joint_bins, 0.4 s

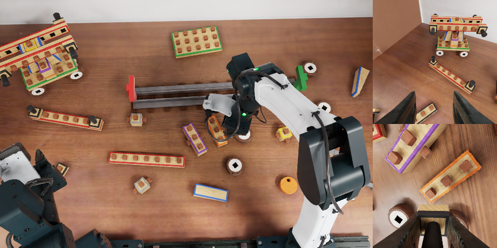R joints 19 114 82 -61 -15 -51, 323 -93 77, -13 24 -96, 92 -33 -21, 30. L joints 30 24 35 -35 0 0, 198 363 259, 78 45 -43, 50 -86 0, 43. Camera 31 29 898, 35 0 -94, -3 -100 -1

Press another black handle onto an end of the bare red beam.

176 145 141 131 113 131 0 128 128 128 128 128 128 116
